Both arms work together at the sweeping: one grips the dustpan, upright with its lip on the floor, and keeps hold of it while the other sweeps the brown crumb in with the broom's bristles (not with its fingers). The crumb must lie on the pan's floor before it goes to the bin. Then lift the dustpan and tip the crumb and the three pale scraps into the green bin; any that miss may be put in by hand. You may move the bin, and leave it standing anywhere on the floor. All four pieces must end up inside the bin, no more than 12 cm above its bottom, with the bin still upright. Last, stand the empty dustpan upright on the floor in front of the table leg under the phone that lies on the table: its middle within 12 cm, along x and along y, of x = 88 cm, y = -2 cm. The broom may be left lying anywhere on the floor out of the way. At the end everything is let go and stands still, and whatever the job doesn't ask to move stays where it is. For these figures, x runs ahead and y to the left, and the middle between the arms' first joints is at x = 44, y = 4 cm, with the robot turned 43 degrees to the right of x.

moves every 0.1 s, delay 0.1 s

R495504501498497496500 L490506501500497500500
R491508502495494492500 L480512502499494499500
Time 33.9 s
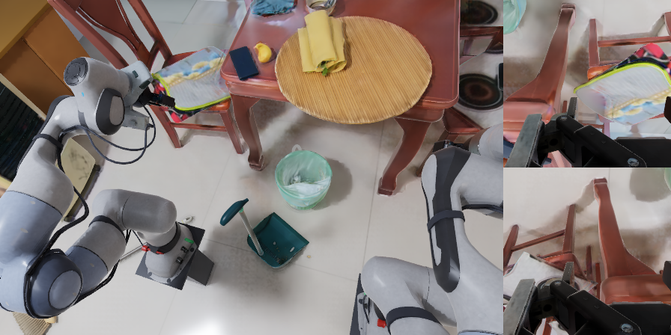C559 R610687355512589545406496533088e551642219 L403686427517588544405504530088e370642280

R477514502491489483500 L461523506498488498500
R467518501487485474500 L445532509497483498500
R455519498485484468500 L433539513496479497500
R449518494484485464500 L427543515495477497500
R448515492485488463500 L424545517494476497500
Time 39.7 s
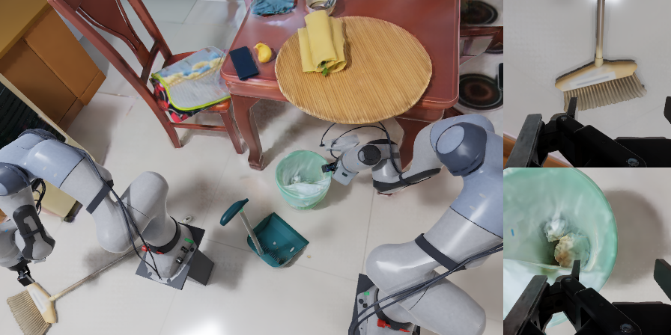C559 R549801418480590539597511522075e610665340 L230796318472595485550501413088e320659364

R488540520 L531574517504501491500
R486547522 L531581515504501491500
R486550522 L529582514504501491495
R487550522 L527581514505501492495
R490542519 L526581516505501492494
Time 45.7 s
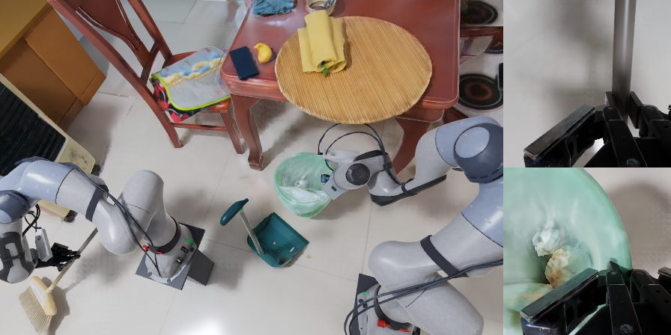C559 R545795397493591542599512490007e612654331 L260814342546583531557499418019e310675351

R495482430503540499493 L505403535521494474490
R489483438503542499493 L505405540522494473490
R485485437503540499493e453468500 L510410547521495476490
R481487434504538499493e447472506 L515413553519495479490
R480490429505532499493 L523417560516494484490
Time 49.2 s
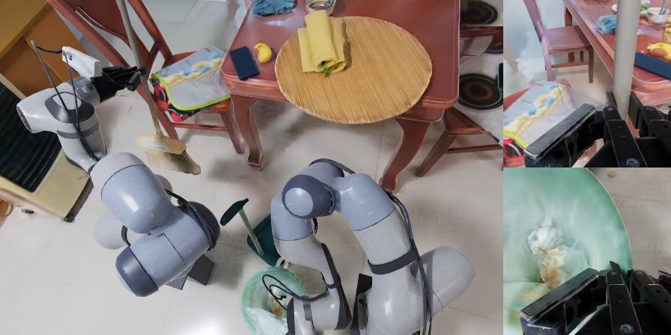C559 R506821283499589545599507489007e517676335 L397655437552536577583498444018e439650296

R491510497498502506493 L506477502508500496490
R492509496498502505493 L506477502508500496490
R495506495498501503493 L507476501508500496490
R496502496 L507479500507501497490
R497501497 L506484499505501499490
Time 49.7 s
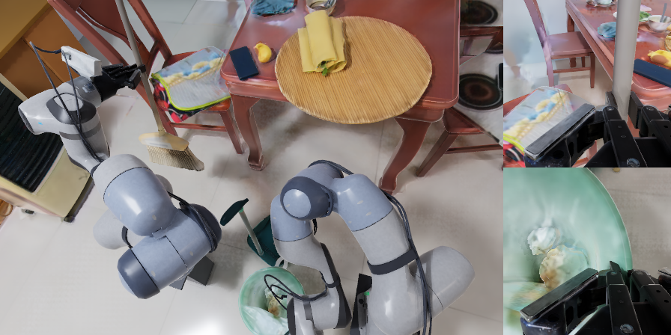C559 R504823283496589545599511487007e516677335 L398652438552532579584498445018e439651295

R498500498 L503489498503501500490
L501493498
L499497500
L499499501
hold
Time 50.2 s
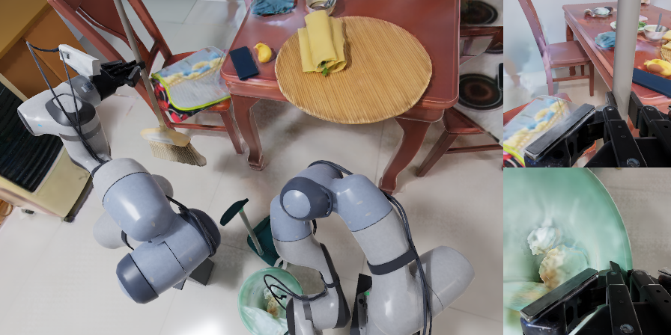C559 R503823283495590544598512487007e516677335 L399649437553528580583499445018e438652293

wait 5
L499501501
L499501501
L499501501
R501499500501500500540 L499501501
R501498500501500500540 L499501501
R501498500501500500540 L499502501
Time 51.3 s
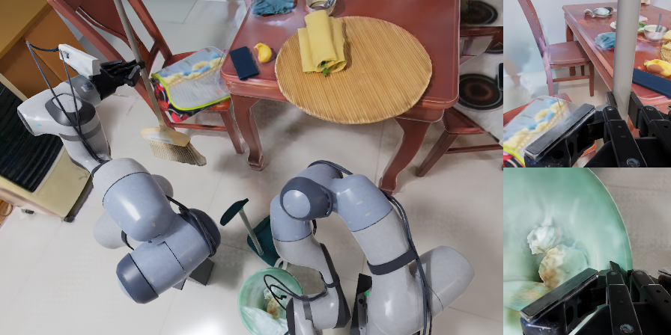C559 R503824282495590543599511487021e516677335 L399648437553528580583499445018e438652293

R501498503501500500529 L499502501
R501486498501501500516 L499502501
R502475493 L499501501
R510451493501507499500
R519430498502513498500
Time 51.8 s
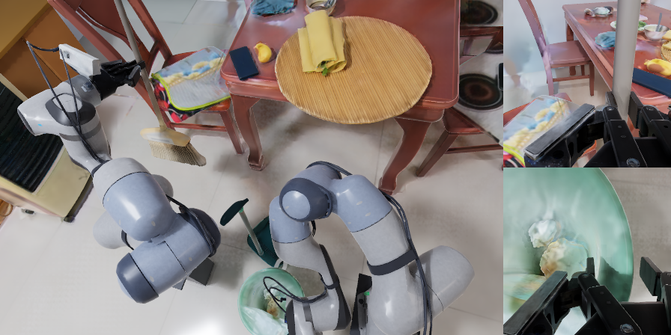C559 R503821277496591541599511487050e518674335 L399649437553529580583499445018e438652293

R530431529503524497500e553427507
R539441559503533496500e573422512
R550456583503539494500
R557466591502543493500
R561465587501544491500
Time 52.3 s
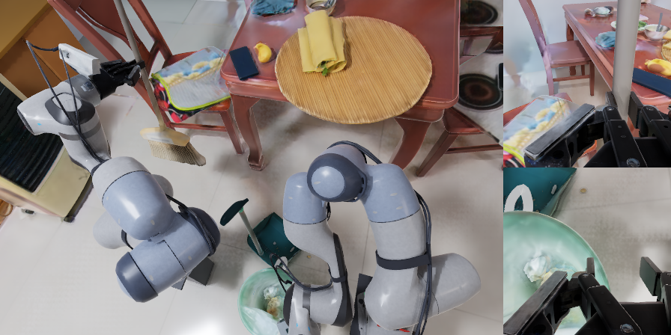C559 R512805289513591540590506457050e534659338 L399649437553529580583499445018e438651293

R561463580499543489500
R555452570499541488500e578429456
R549444563499540487500e561429438
R540430554500539487500
R532421549502538487500
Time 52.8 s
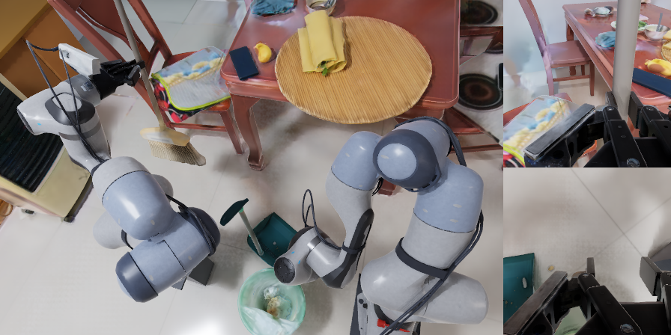C559 R532791316545587519552491415050e567639333 L399649437553529580583499445018e438651293

R520412541503537488500
R515407535502537488500
R502405526501539489506
R489404520499540492506e526493478
R472407517498542495517
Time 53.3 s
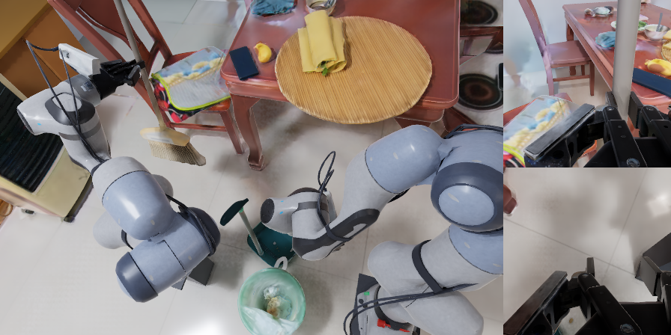C559 R539759330562578496504491400053e579624310 L399649437553529580583499445018e438651293

R461408515499543497511
R453412515500544498521
R449415516501545497511
R446420518502545497518
R444425522503544496508
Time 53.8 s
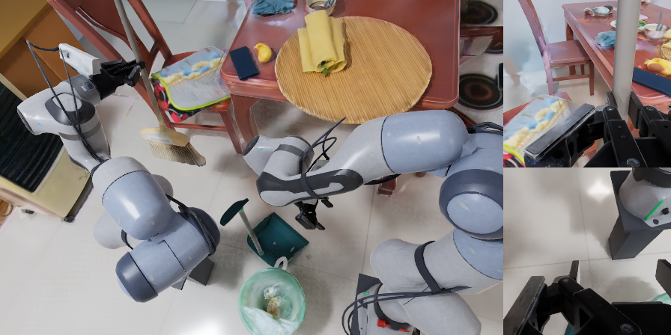C559 R527730335554576463452491413078e580622307 L399649437553529580583499444018e438651293

R443432524503542496510
R457448520503529497500
R456449520503530498500
R452451519501534500500
R446451522499540502500
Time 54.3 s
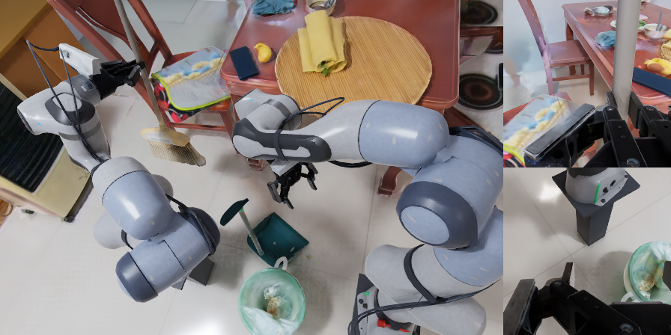C559 R510712343535576446418497443088e567621305 L399649437553529579583499444018e438651293

R443455527496543504500
R441460530494544506500
R439467533493544508500e511514532
R438473536493544509500e509512527
R438478539493544509500
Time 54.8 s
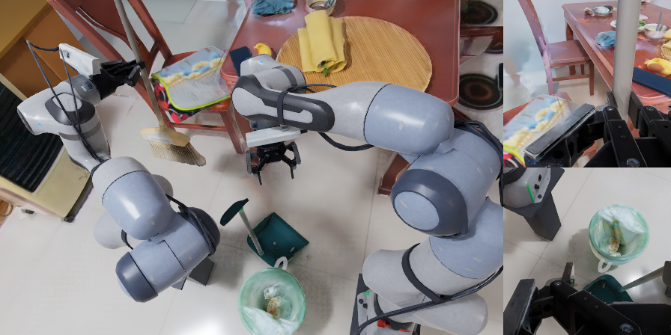C559 R490701353502579439400497492088e567623310 L399649437553529579583499444018e438651293

R438480540494543508500
R438482541494543508500
R438484542493543508500
R438487545492543508500
R438491546491542508500
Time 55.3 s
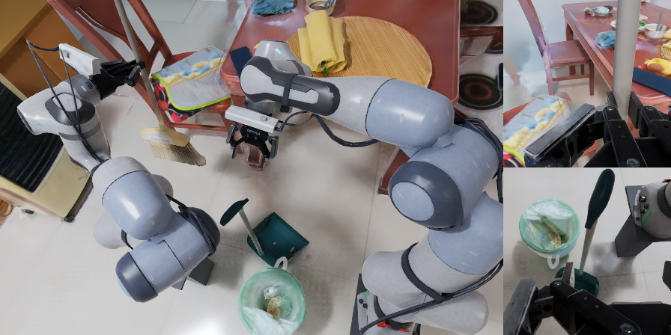C559 R468697369464578449412489546088e567624313 L399649437553529579583499444018e438651293

R437495547489542509500
R436497549486541511500e494513522
R436498551484541513500
R436498554483540514500
R436497555482540514500
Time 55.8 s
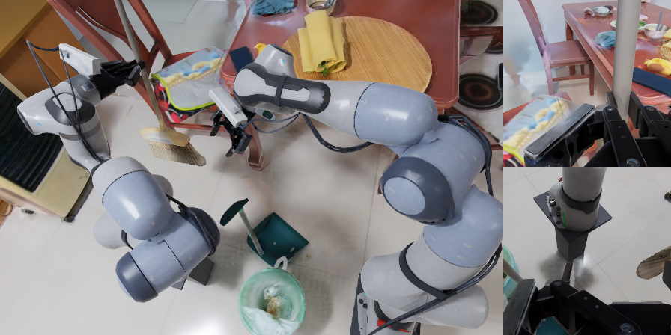C559 R446697387435570472449487585088e564626317 L399649437553529579583499444018e438651293

R436496556481539515500
R438492557481539516500
R439488560481539517500
R441484562481538518500
R443483563480537519500
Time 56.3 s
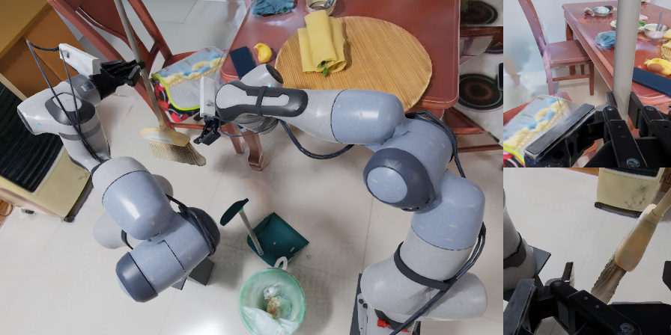C559 R424697406418557501499497600088e557633325 L399649437553529579583499444018e438651293

R439490560482531519500
R434499557484526518500
R437510548487517514500
R443518541490510510500
R456519535493505507500
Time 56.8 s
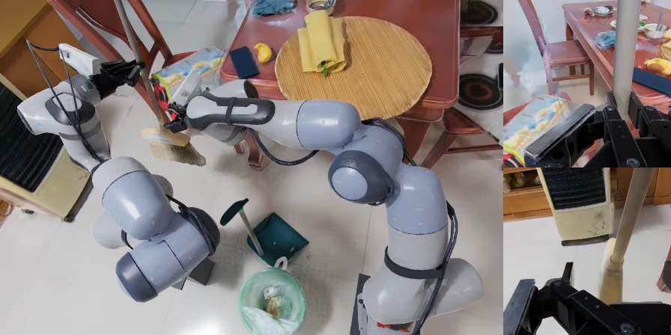C559 R402694420413545522531513594088e542645332 L399649437553529579583499444018e438651293

R467516532496504505500
R477511527497503504500
R483508523497502503500
R490506519497501503500
R495505517496501503500
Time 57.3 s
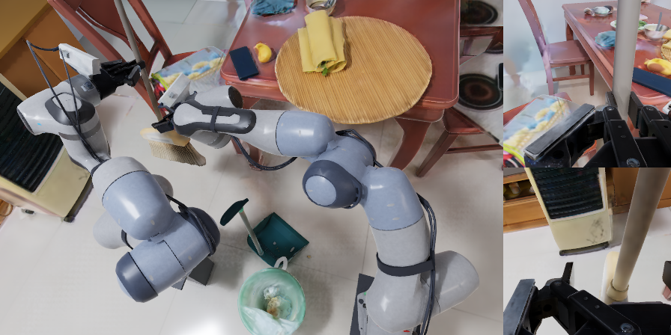C559 R391699425413542524533516593088e531656335 L399649437553529580583499444018e438651293

R499506515496501502500
R500506514496501502500
R500507513496501501500
R500507512496501501500
R500506512
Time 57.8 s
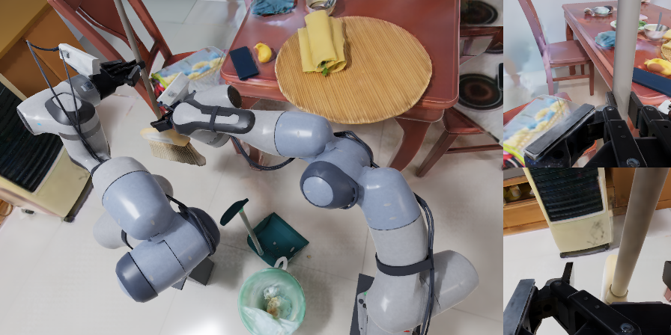C559 R390699426412542524534518592088e529658336 L399649437553529580583499444018e438651293

R499504509
R498501505
R498498501
R499497499
R500497498
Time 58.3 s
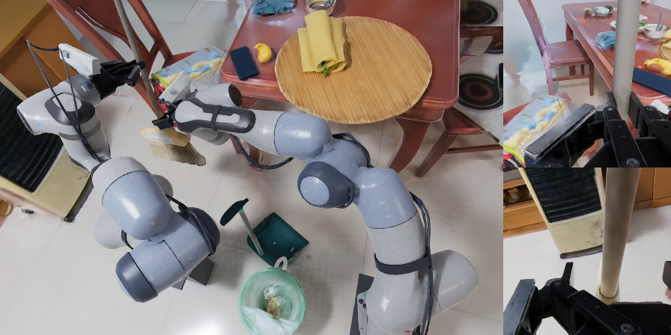C559 R390701429412541524534520592088e528661337 L399649437553529579583499444018e438651293

R502498499
R503500499
R503500499
R503500499
R503500499
R502500499
R502500499
R502500498500499500460
R502499498500499500460
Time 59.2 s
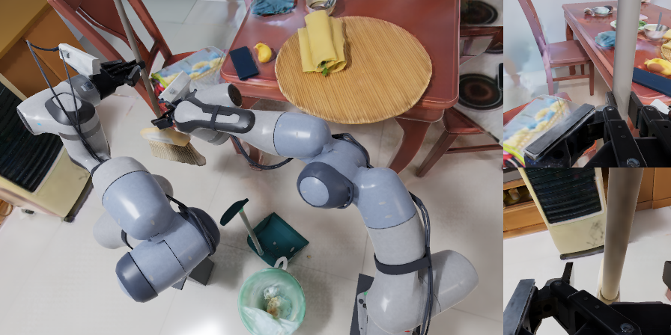C559 R389700429412541524534520592088e528661337 L399649437553529579583499444018e438651293

R502499498500499500460
R502500498500499500460
R501500498500499500460
R501500497500499500460
R501500498501500500471
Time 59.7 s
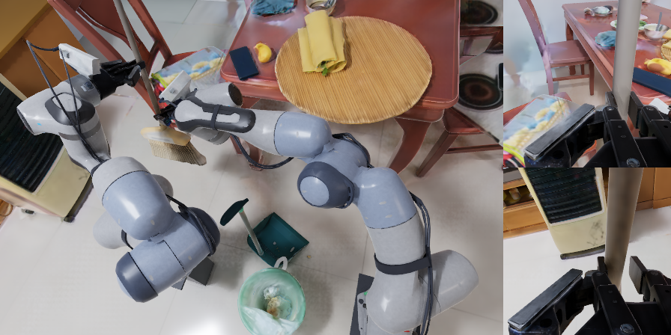C559 R390700429412541524534520592024e528661337 L399649437553529579583499444018e438651293

R501500499501500500481
R501500499501500500481
R501500499501500500481
hold
hold
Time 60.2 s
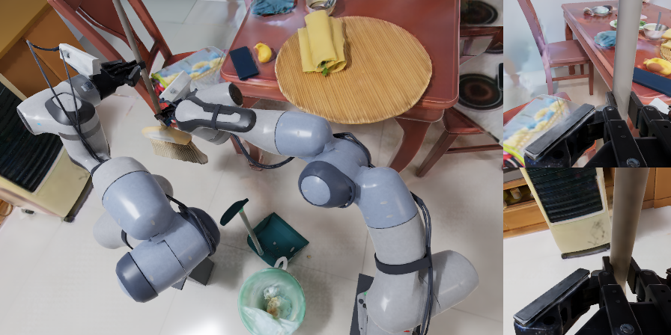C559 R390700429412541523534520592019e529660337 L399649437554529579583499444018e438651293

hold
hold
L498500501500499500540
L498500500500499500540
L498500500500499500540
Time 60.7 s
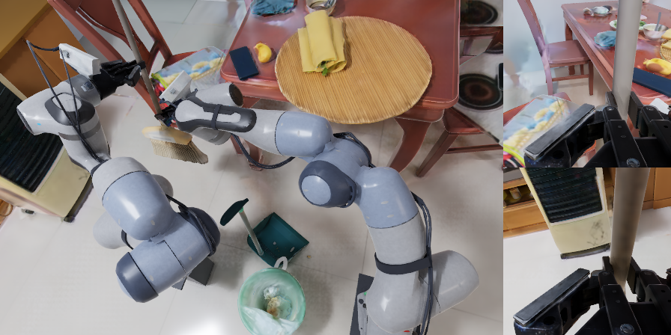C559 R390700429412541523534519592019e529660337 L399648437554529579583499444023e438651293

R499498501 L499502500500499500540
R499493504 L495503494499500500530
R499491504 L491502487499500500518
R510493499500500501490 L484501474499501500506
R522497493499499500490 L480501464499503500500
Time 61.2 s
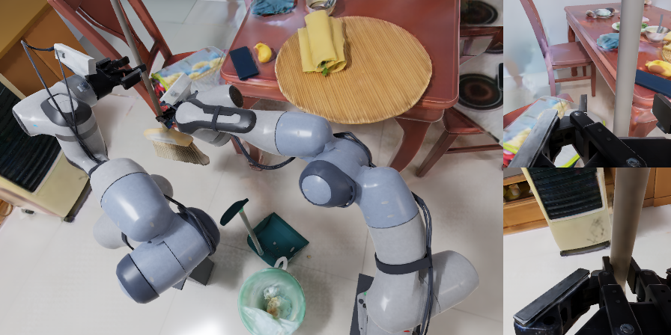C559 R391701428412542524534518592019e532658337 L396646435552528580584500445069e438652292

R545508478497496496490 L477504455499505500500
R566518465495494491490 L476508451500507500500
R580530453493494486490 L481528457501513500500
R586539444491495483490 L488546464502518501500
R586548440491497482490 L494563475503522501500
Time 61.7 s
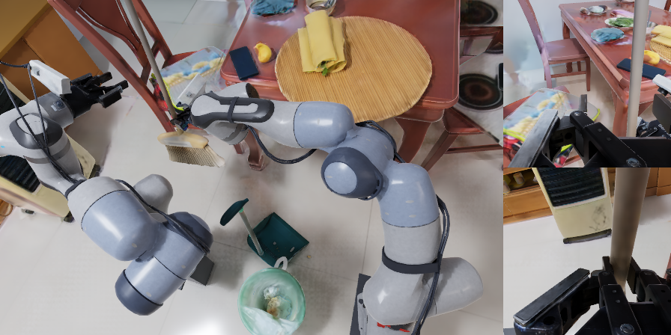C559 R407705423414548519531520593019e542649336 L386647419557529577581500441069e435652289

R583554440492499483490 L498572483503525500500
R578557442493501484490 L502575489503526500500
R575558444494502485490 L504575492503527499500e437440519
R572557449495503487490 L506574495504527499500e432438529
R570555451496504488490 L506574496504526499500
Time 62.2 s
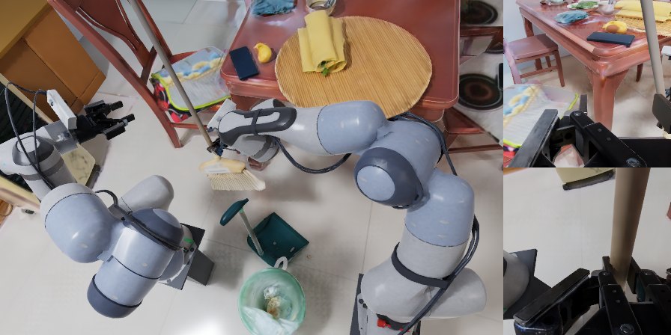C559 R438729401427567512535522591019e556633325 L385674410575528560561505421069e420640291

R569552453496503489490e512478471 L508574498503525499500
R568549453497502490490e510481472 L511574499502524499500
R568544453497500491490 L515574500502524500500
R567541453497499492490 L517573501502523501500
R567536451496497494490 L519573501502523502507
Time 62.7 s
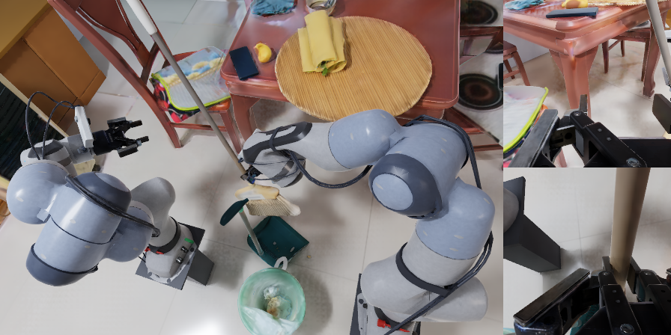C559 R462751385436576510540522589019e561628319 L388696409587526542542507410069e402625303

R567533449496494496490 L521573501502522502507
R564529444495490499490 L529569497501522503512
R562526441494487502490 L535567493501522503506
R559520440495483508490 L542563490501523504509
R557516440497481512490 L546560488501522504500
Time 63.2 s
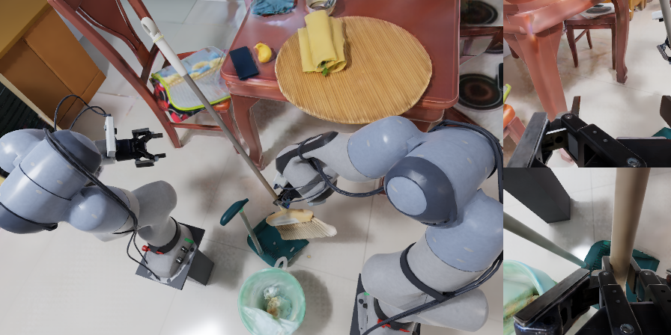C559 R489767364440580497531526591019e568625314 L397719408593529522520510402082e385617324

R552509449500481518490e517494489 L548559487502522504505
R548505458503483522490 L550558486502521503500
R543500472506486525490 L551559483502520503500
R540498482508488527490 L550560480501520502500
R537497492510490529490 L548561474501520503500
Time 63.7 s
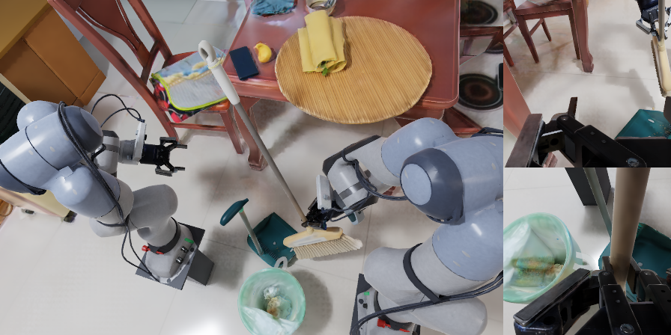C559 R512774346427566485505527596019e578625312 L412738403593536498494511401087e381616342

R534499499510492531490 L546562470501520503500
R532501504511494532490 L543562467500520503500
R531502510511495534490 L541561464500521503500
R534505514511495534490 L538560460500521504500
R539508515511495534490 L535559457500520504500
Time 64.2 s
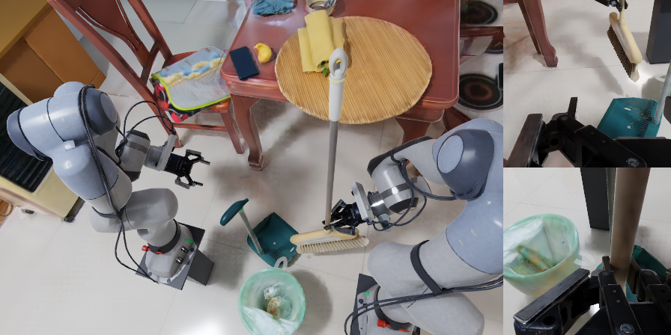C559 R530774344411544486489510599019e598632317 L426757393588542477471509405087e382620362

R535514510509495528490 L533558452499520504500
R530518503506495522490e552560520 L531557449499519503500
R514514499503495515490e532544517 L530556446499519503500
R502507497501495510490 L529556444499519503500
R495500497500495507490 L528555442498518503500
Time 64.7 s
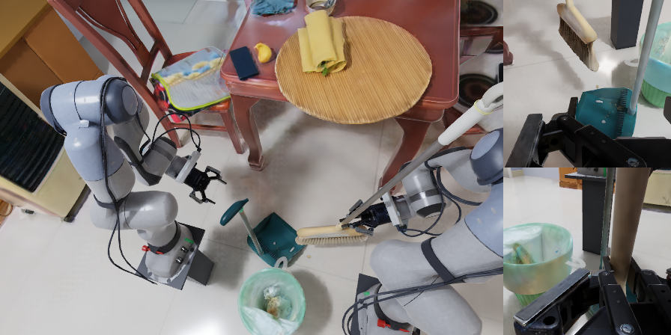C559 R544780346403522488487496599019e618649321 L437777377576549456448504415087e390628381

R494496496500495505490 L528555441498518503500
R495495496500495504490 L530553441498517502500e544548549
R495495496500495504490 L533552442498516501500e547551545
R496497497499496503490 L532548446499514501500
R497499498499498502490 L530545449499513501500
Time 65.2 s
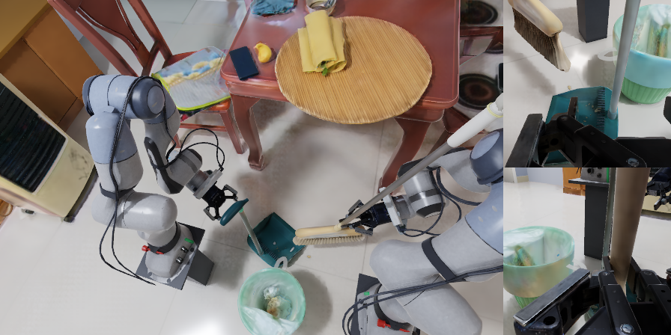C559 R543779346403520485484495599019e619651322 L446792363565551444435500424087e401639393

R498501499 L525538455499510500500
R500502499 L521532460500508499500
R501502499 L512522469500506498500
R501502500 L505515475500504498500
L501509480500503499500
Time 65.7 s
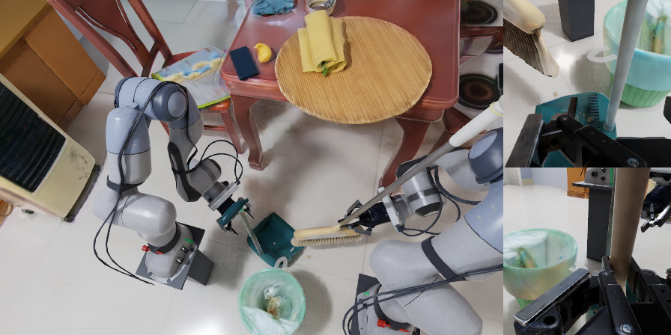C559 R542779345403518484482495598019e619652323 L455802353560551438429498430087e411650400

L499506482
L499505482501503499500
L499504481501503499500
L498504481500503499500
L497502484
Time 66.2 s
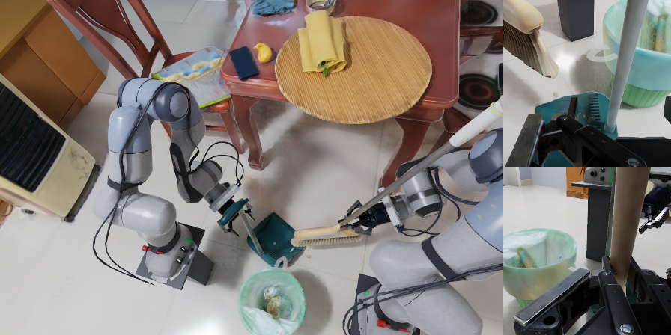C559 R543779345403518484483495598019e620653323 L455804352559551438428499430087e412652401

L497501489
L498499496
L499498500
L499497502
L500497502
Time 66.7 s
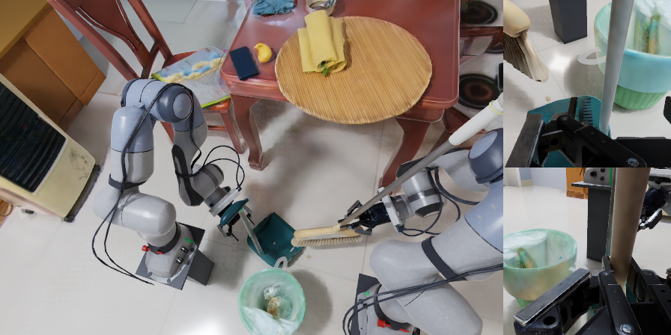C559 R543779345403518484483496598019e620653323 L455805348558551437427499432087e413654402

L500497502
L500497502
L500497502
L500497502
L500497502
L500497501
L499497501
L500498501
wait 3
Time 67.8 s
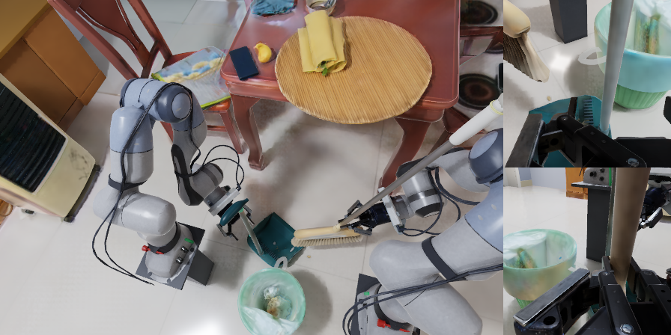C559 R543779345403518484483496598019e620653323 L454804348558551437427499432087e413653401

hold
L504503496
L508505492
L516510483
L521516476500500500500
L520521473
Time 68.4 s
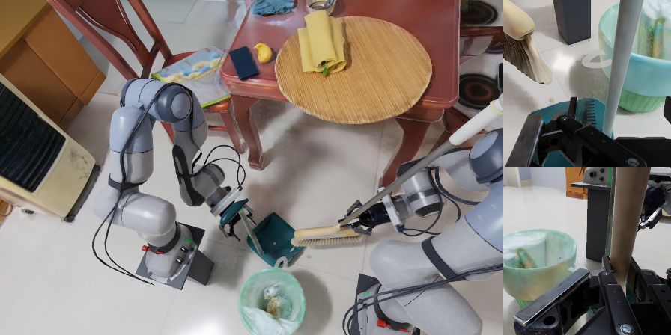C559 R543779345403518484483496598019e620653323 L457804347560551438428499430087e414653401

L518524473
L514524480
L513524487
L510521493500501499460
L508518496500501499460
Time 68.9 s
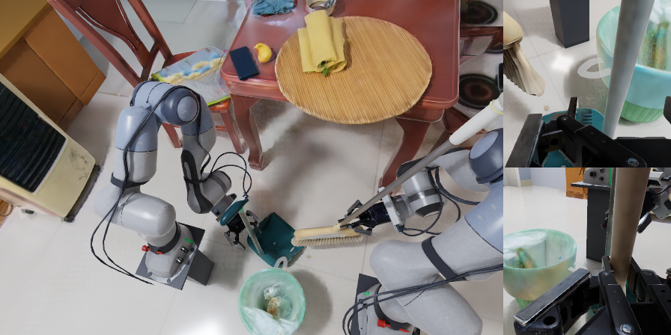C559 R543779346403518484483496598019e620653323 L462806340559551438428499430087e418658402

L506516497500501500460
L505514498500501500460
L504513498500501500460
L504513498500501500460
L504512497500501500468
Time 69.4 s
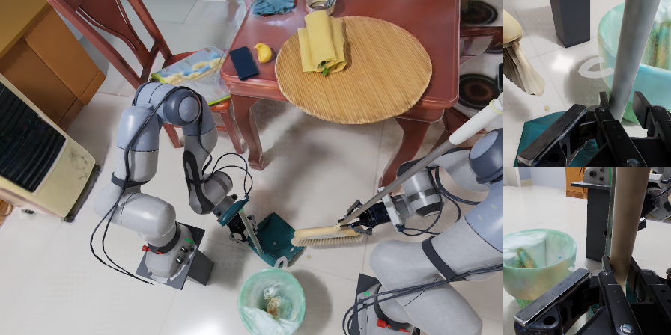C559 R543779346403518484483495598019e620653323 L463808340560551438428499430025e419659403

L502511497500501500481
L502511497500501500481
L502511497500501500481
L502511497
L502511497
L502511497
L502511497
L502502498
L502494498
L495482508
L489470518500499500490
R501506495 L479468535500498500490
R501512489 L468467548500496500490
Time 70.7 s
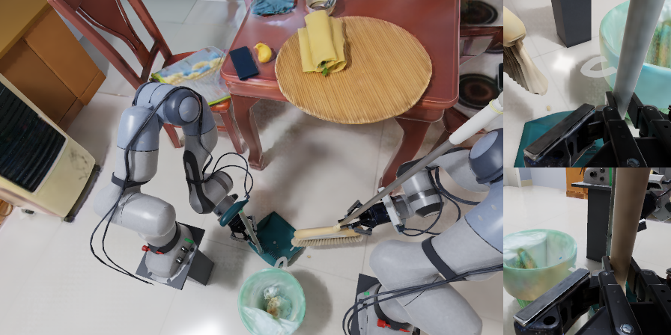C559 R543779345403518484483496598019e620653323 L463807342560551438428500430019e418659403

R503525477 L461468555499495500490
R504537467 L459469555498494499490
R504547460 L461470550496494498490
R502554457502500503490 L463472546496494498490
R499561460502500504490 L472475537496495498490
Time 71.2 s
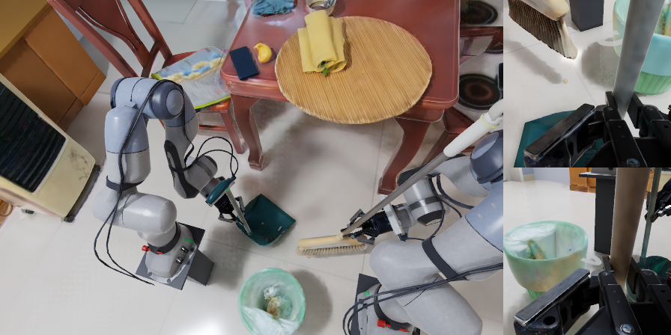C559 R545786337404521483482498598019e622656323 L450804363562554443432501426019e407651402

R498566464502500504490 L479477530496497498490
R497568477502500504490 L489479517496499499490
R497570487502500504490 L496480507496500499490
R497562495502500504490 L499481501496500499490
R497554497502500504490 L500481498496500499490
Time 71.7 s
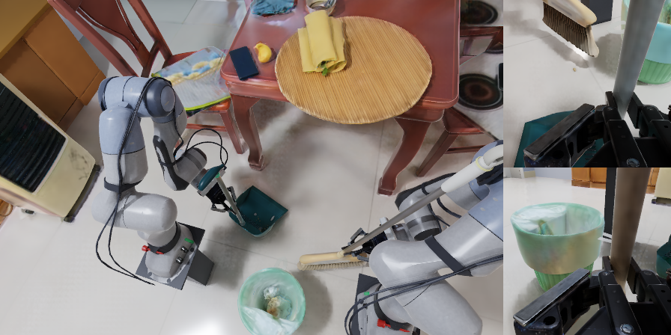C559 R545803327403520484483497599019e629672326 L444803373565554446435501424019e401649402

R496543495502499503490 L499481498496501499490
R497535494502498502490 L499481498496501499490
R497529492502498502490 L498483499497500499490
R497526491502497501490 L497487500
R497524490501497501490 L496491498
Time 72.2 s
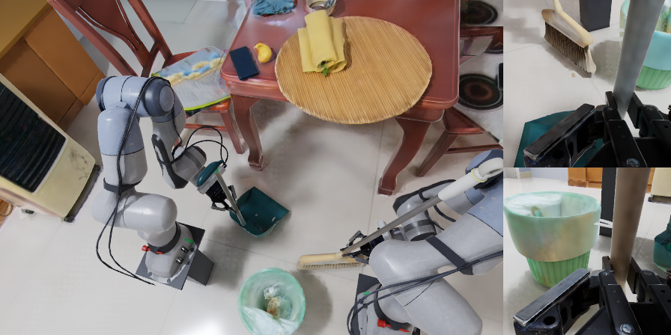C559 R545813328403519486485497599019e632684328 L444799374565551444435499424019e401647401

R496523489501497501490 L497495496
R496521489501498501490 L498498496
R495519489 L499501498
R496518489
R496517489 L501502501
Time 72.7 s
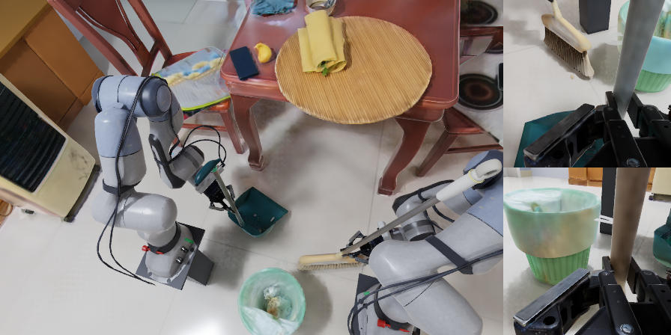C559 R545815328403519485484497599019e631686329 L443797372565551444435499424019e400645399

R496517489501498502490 L501502501
R496517489501498502490 L501502501
R495515490 L501502501
R495511492 L501502501
R497510495 L501502501
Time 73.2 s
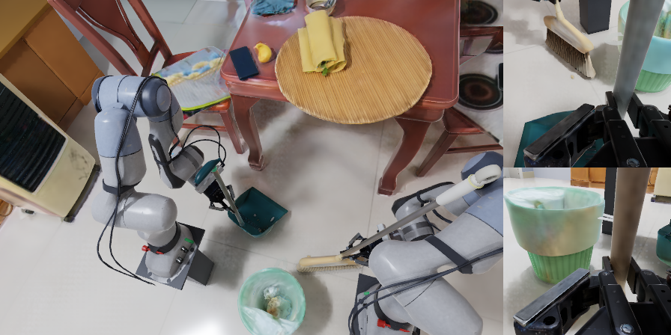C559 R545817326403517484484496599019e631688329 L443797372565551444435499424019e400645399

R499510498 L501502501
R500510499 L501502501
R500509500 L501502501
R500509500 L501502501
R500509500 L501502501
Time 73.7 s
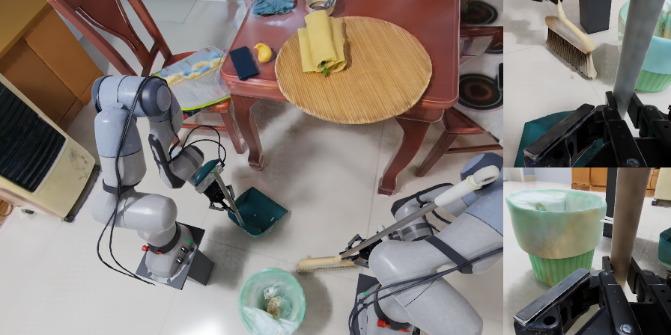C559 R544817326403516484483496598019e632689329 L443797372565551444435499424019e400645399

R501509500 L501502501
R501509500 L501502501
R501509500 L500502500
R501509500 L500502500
R501509500 L500502499
R501509500 L500502499
R501509500 L500502499
R501509500
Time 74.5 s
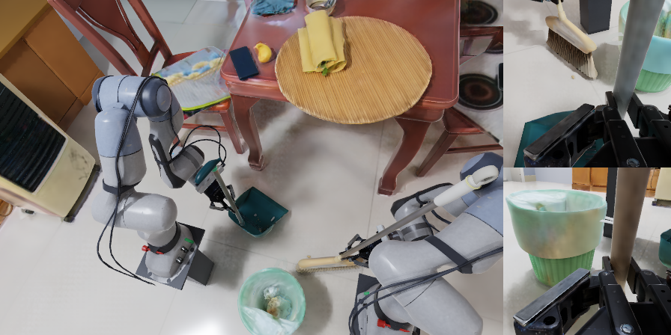C559 R544817326403516484483496598019e631690329 L444798373565551444435499424019e400645399

R501509500
R501509500
R501509500
R501509500
R501508505
R500508511
R501506524
R501504536500501497490
